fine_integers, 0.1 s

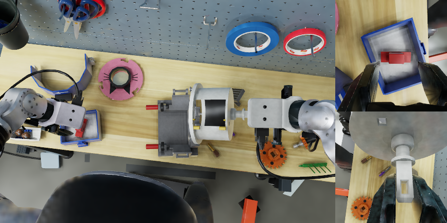R 262 -172 220, 13 52 -84, 97 12 22, 14. L 216 235 74, -3 -32 -95, -100 7 0, 45. Camera 105 -19 811, 23 3 -97, 14 -99 0
26196,-17182,21969,-17972,-21489,-7292,1401,21633,23528,7361,19630,-21143,3171,4491

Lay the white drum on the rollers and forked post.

25593,-10569,22778,-16585,-19187,-8616,0,21637,23510,7346,19619,-21145,3176,4544
